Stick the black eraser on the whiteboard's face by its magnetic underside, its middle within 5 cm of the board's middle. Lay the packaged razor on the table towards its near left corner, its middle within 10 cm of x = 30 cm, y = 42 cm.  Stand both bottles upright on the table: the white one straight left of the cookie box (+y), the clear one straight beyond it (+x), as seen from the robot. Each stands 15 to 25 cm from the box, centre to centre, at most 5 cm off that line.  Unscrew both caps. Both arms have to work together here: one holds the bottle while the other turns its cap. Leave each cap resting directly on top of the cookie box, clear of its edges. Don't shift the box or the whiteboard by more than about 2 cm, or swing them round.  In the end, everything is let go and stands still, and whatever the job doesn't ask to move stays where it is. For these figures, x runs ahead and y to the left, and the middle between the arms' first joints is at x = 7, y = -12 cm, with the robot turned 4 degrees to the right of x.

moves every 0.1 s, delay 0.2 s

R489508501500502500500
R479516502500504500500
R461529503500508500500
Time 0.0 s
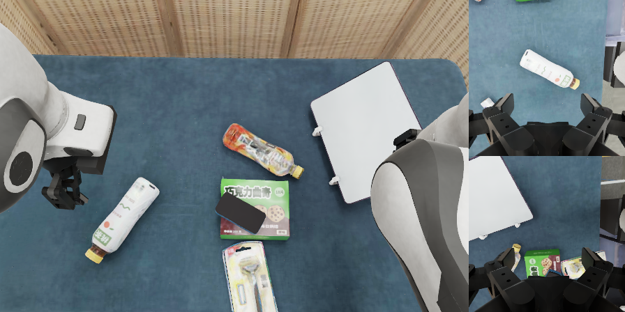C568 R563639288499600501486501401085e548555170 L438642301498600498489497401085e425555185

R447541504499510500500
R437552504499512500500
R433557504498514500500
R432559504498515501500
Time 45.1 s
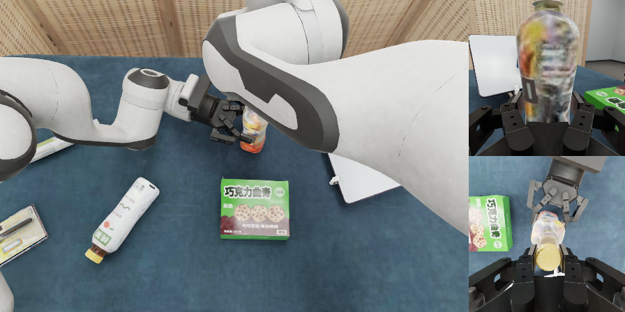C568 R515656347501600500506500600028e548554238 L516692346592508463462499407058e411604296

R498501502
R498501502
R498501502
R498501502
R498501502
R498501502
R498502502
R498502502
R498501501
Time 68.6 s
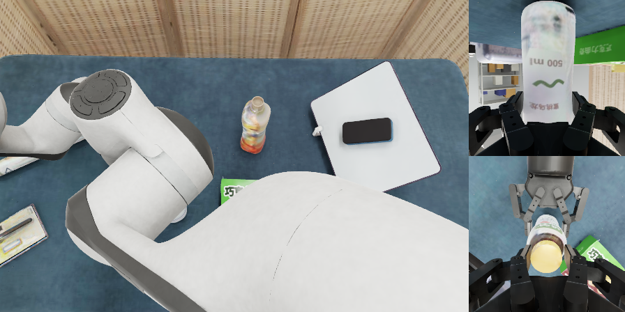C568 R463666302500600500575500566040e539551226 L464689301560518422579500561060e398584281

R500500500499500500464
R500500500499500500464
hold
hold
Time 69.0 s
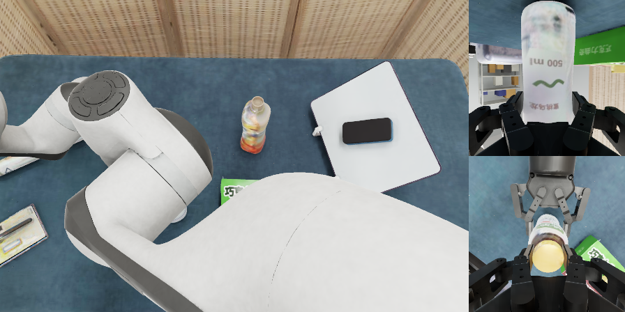C568 R463666302500600500575499566036e538551226 L464689301560519422579500561060e398584281

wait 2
R500500500499493500490
R500500500499485500490
R500500500499471500490
R500500500499461500490
R500499500499449500490
R500499500499441500490
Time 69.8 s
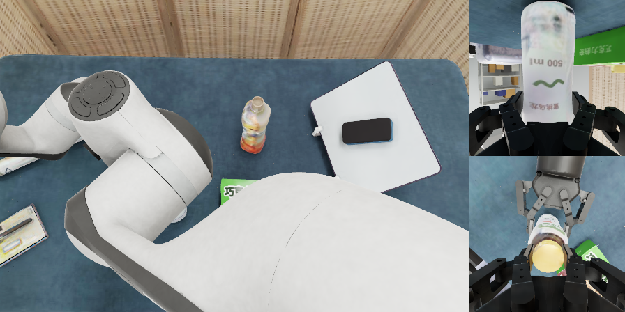C568 R462666302500600500564499577036e538551226 L464689301560519422579500561060e398584281

R500499500499435500490
R501499501499434500490
R501498501499439500490
R501498501499444500490
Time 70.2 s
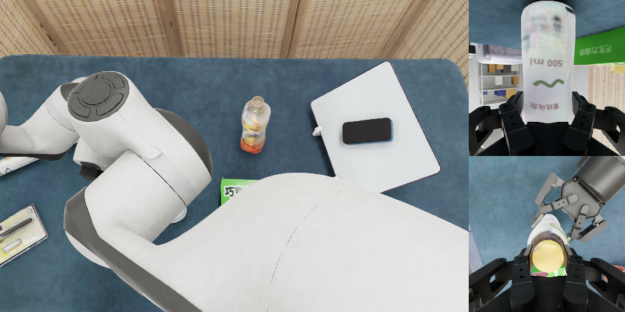C568 R462666301500600500504500600036e538551226 L464689301560518422579500561060e398584281

R501497502500454500490
R501496502500461500490
R501495502500466500490
R501494502500468500490
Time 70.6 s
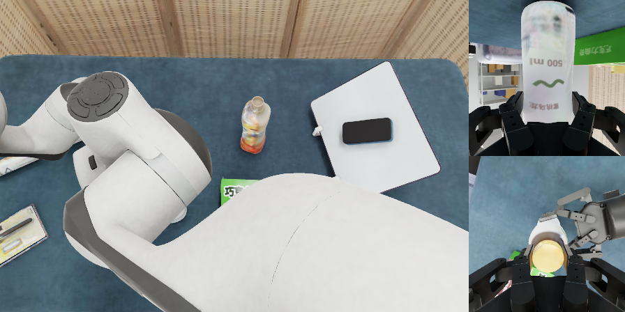C568 R462666301500600500460500592036e539551226 L464689301560518422579500561060e398584281

R501493502500470500490
R501491502500470500490
R501488502500470500490
R501486502499470500490
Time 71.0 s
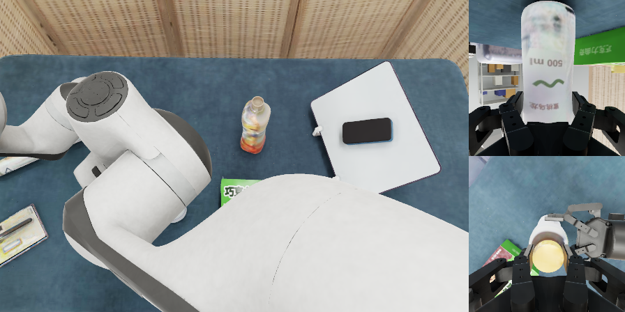C568 R462665301500600500433500575036e539551225 L464689301560518422579500561060e398584281

R501477503499472501490
R501469503499473501490
R501472503500481501490
R501479502500489500490
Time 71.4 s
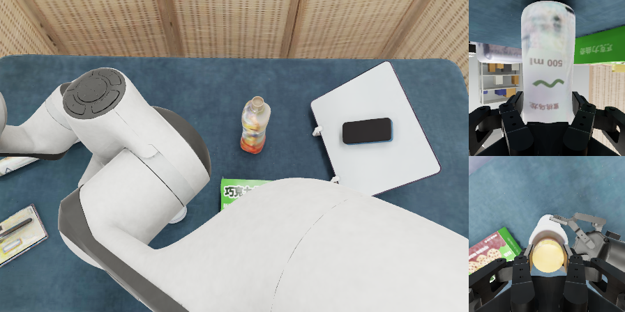C568 R462663301500600500415500553036e539550224 L464689300560518422579500561060e398584281

R500488498499494500490
R499494496498497500490
R498496496498498500490
R498497496
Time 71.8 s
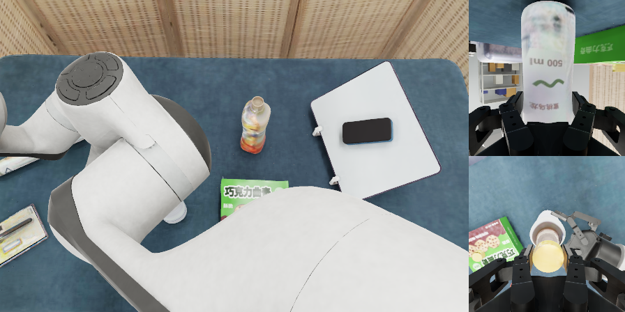C568 R463657303500600502410500543036e539549221 L464689300560518422579500561060e398584281

R497497496
R497496496
R497496496
R498497497
R498496497
R498496497
R498496497
R498496497
R498496497
R498497497
R498497499
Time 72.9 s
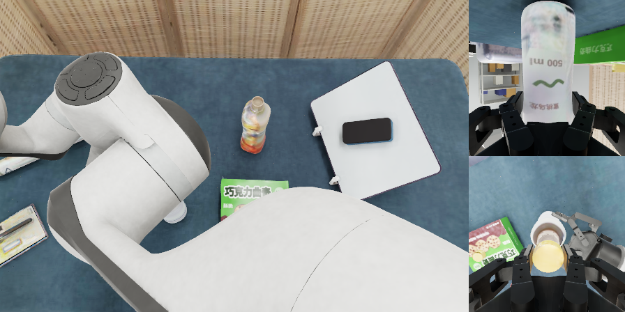C568 R463657302501600501409500542036e539549221 L464689301560518422579500561060e398584281

R499498499
hold
hold
hold
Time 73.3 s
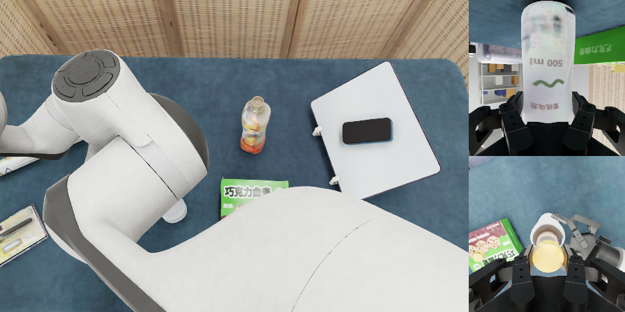C568 R463657302500600500409500542036e539549220 L464689301560518422579500561060e398584281

R514499500500504501490
R528498500500509500490
R552500500500518500490
R571504499501525499490
R581518498502535498490 L500500500500500500525
R583531496503543498490 L500500500500500500525
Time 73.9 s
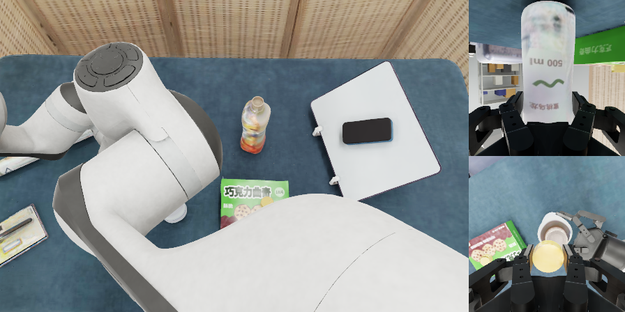C568 R469656302498600498414500551036e539549217 L464689301560518422579500561060e398584281

R573548496504548498490 L500500500500500500525
R563561496504549498490 L499501499500500500519
R547567497504542499490 L497502498500501501510
R535569498503534500490 L497503498
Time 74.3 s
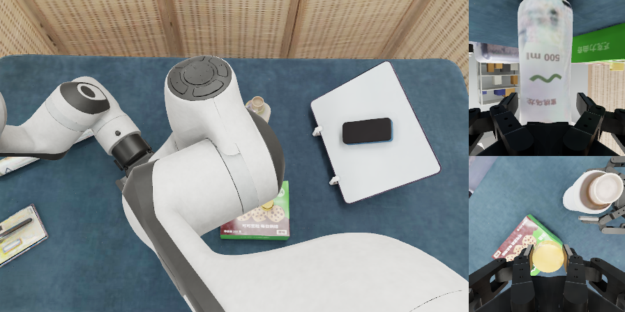C568 R491664301500600497441502581036e540548208 L465688301561518423579499562079e398584281

R520564499503523500490 L489498508
R510560501502515500490 L481493517
R501550501502508501490 L472488529
R496543502501505501490 L465486537
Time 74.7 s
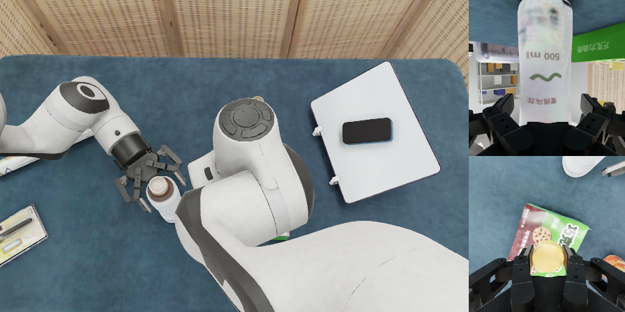C568 R503682299501600499470502595036e541548214 L464688302561517423579499562085e398584281

R495534502501503502490 L463486538
R494529502 L465489535498502503500
R495524503 L471492528498503503500
R496521503 L476496522497503504500
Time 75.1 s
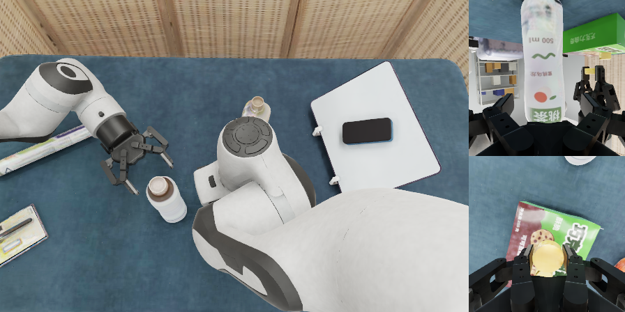C568 R504692299501600498475502597036e544550226 L457681311563518424578496563085e396584280

R496519503 L484503514497503504500
R495517502 L488509507497503504500
R494514502 L491513503497503503500
R493511502 L492514501497503503500
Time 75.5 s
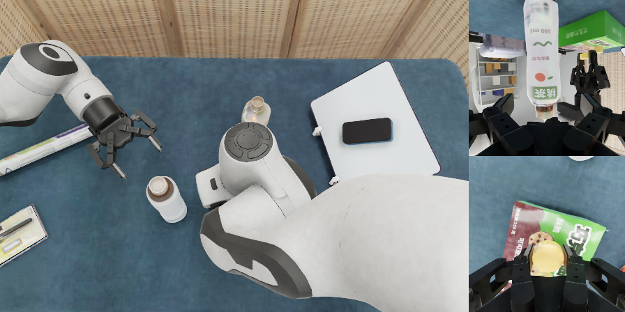C568 R505697299501600498475502597036e546551231 L452675318563518424577496563085e396584281

R493508502 L492514501497503503500
R493507502 L492513501497503503500
R493506502502500501527 L492513502497503504500
R493506502502500501527 L491512502497503504500
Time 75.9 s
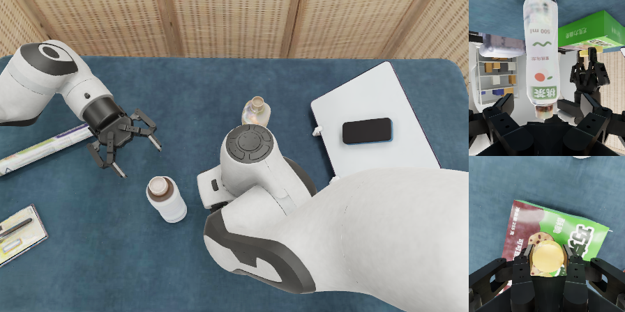C568 R505698299501600498476502597036e546552233 L452675318563518424577496563085e396585281

R493506502502500501527 L491512502497503504500
R493506502502500501519 L491512501497503504500
R493506502502500501511 L492512501497503504500
R493506502 L492513501497503504500
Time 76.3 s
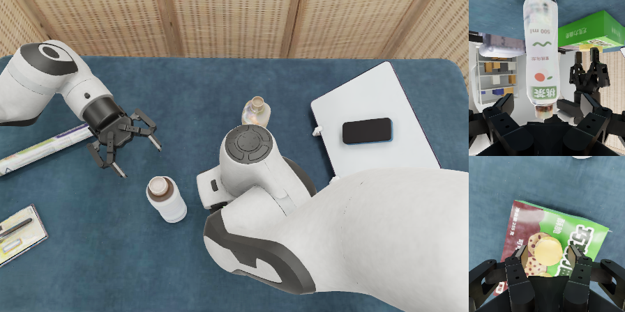C568 R505698299501600498475502597057e546552233 L452675318563518424577496563085e396585281

R494506502 L492513501497503504500
R494506502 L492513501497503504500
R494506502 L492513501497503504500
R494506502 L492512501497503504500
R494506502 L493511502498503503500
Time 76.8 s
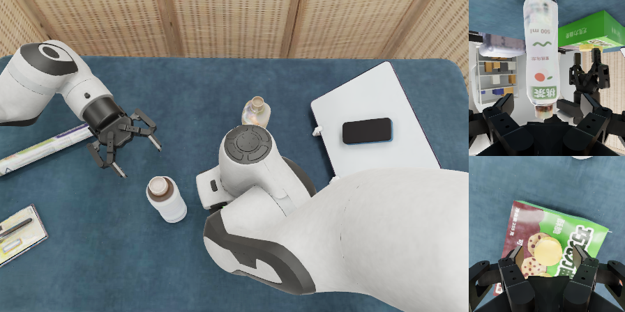C568 R505698299501600498475502597063e546552233 L452676318563518424577497563085e396585281

R494506501 L496508502499502501500
R496505501 L498506502
R497503501 L498504501
R499501501 L498503501
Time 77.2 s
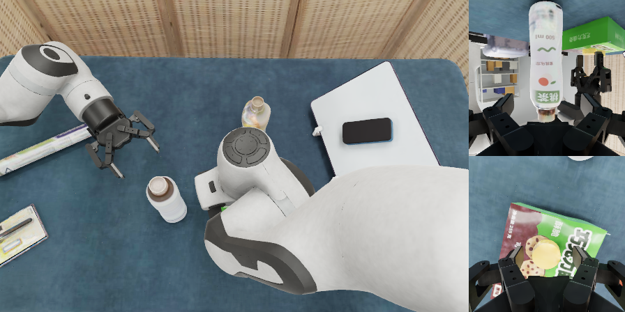C568 R504699300501600500475501597063e546552234 L451678318562517423578499563085e395587282

R499489501 L498503501
R499477501 L498503501
R501462500 L498504500
R505448499 L499504500
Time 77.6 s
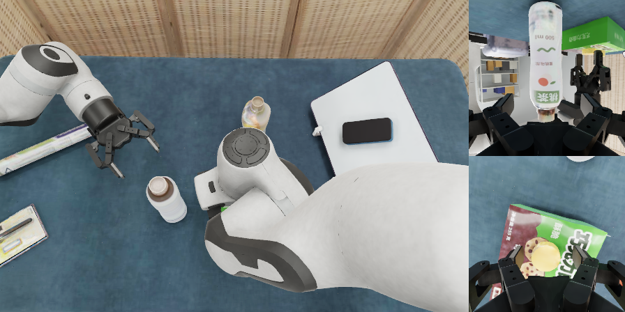C568 R503699300499600500476500597063e546552233 L451678318562517423578499563085e395588282

R514438496 L499503500
R521433493501498497500 L499503500
R529434489501498497500 L499503500
R534436485 L499503500
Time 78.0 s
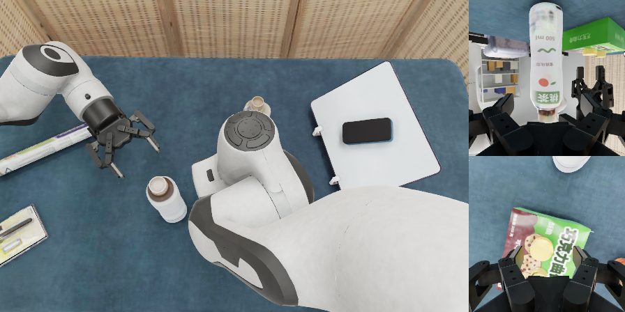C568 R503688301498600499477500597063e543549223 L451678318561517423578499562085e395588282

R539442482 L499503501
R543449480 L499502501
R542458478e504507435
R538465478e504508443
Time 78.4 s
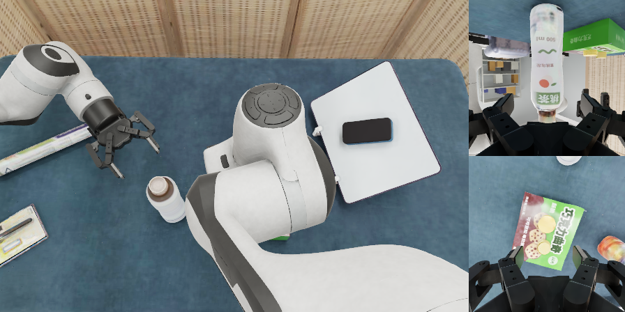C568 R511670301500600500477500597063e540548203 L450678318561518423579499562085e395588282

R530473478
R524479480
R514487482
R508493484
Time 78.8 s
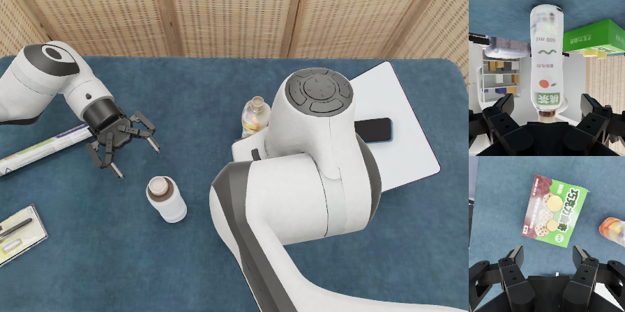C568 R522660298501600501477500597063e541549191 L450678318561518423579499562085e395588283

R503497485
R501499486
R501500487
R501499488
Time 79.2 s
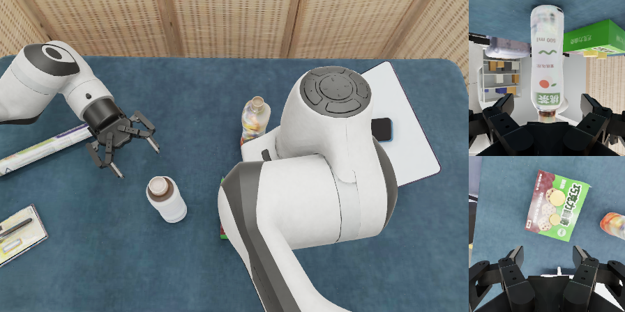C568 R524658297502600501477499597063e541550187 L450679318560518422579500561085e395588283

R501499488
R501499488
R501499488
R501499488
R500499490
R500499493
R500499496
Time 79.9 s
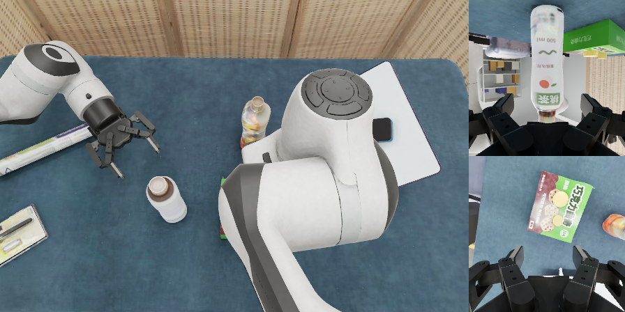C568 R525658295501600500476500597063e541550186 L450679318560518422579500561085e395588283

R500500498
R499500498
hold
hold
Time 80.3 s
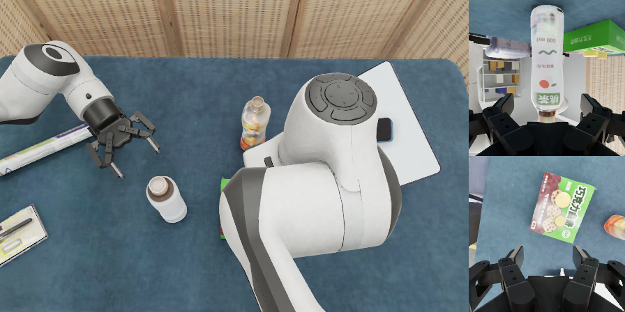C568 R525657294501600500475500597063e540551184 L450679318560518422579500561085e395588283

hold
hold
hold
hold
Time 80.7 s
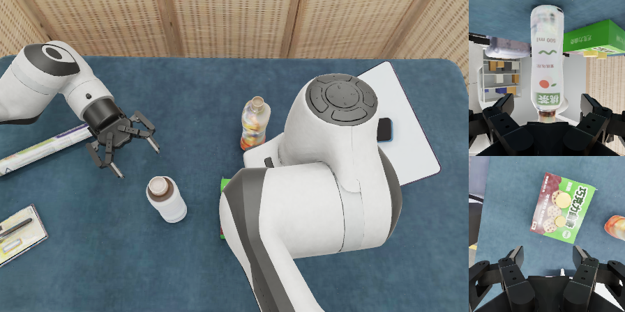C568 R525657294500600500475500597063e540551184 L450679318560518422579500561085e395588283

hold
hold
hold
hold
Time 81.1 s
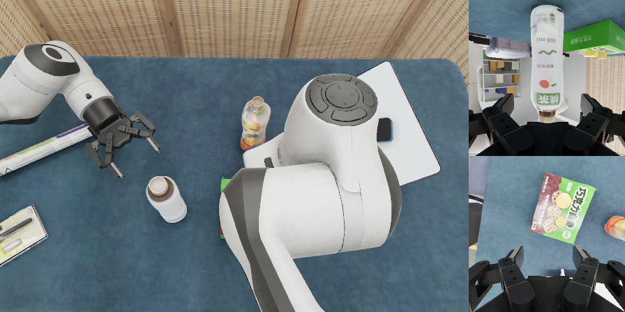C568 R525657294500600500475500597063e540551184 L450679318560518422579500561085e395588283

hold
hold
hold
hold
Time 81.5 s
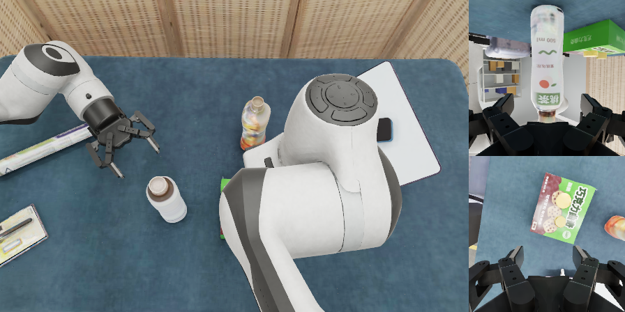C568 R525657294500600500475500597063e540551184 L450679318560518422579500561085e395588283

done
